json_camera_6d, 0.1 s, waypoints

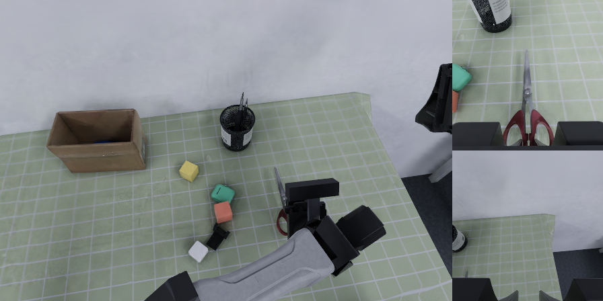R 348 -54 531, -6 -28 96, 100 -5 5, 26. L 148 170 686, -13 -22 97, 99 -10 11, 13. Camera 716, 0 -53 -85
{"right": {"position": [0.348, -0.054, 0.531], "rotation": [-0.032, -0.958, -0.286, 0.998, -0.048, 0.050], "gripper": 0.026}, "left": {"position": [0.148, 0.170, 0.686], "rotation": [-0.070, -0.970, -0.235, 0.989, -0.097, 0.108], "gripper": 0.013}}

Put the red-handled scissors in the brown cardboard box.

{"right": {"position": [0.347, -0.053, 0.531], "rotation": [-0.034, -0.961, -0.274, 0.998, -0.049, 0.047], "gripper": 0.026}, "left": {"position": [0.150, 0.156, 0.665], "rotation": [-0.090, -0.963, -0.253, 0.991, -0.113, 0.078], "gripper": 0.000}}
